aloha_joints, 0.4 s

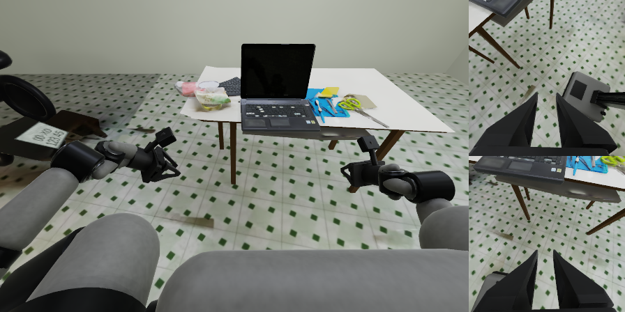R joints 27 35 30 -142 29 63 -18, 472 -319 64, 73 14 -67, 18 -98 -1, 26. L joints 29 69 38 -140 31 38 -61, 435 235 113, 30 -60 -74, -90 -44 0, 32. Torso joints 600. Base. Camera 64 59 551, 70 0 -72, 0 -100 0
[0.497, 1.210, 0.664, -2.452, 0.547, 0.668, -1.071, 0.35, 0.467, 0.617, 0.524, -2.472, 0.509, 1.096, -0.315, 0.28, 0.600, 0.000, 0.000, 0.000]

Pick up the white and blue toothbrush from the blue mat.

[0.497, 1.210, 0.664, -2.452, 0.547, 0.668, -1.071, 0.35, 0.467, 0.617, 0.523, -2.472, 0.509, 1.096, -0.315, 0.29, 0.600, 0.020, -0.001, -0.004]
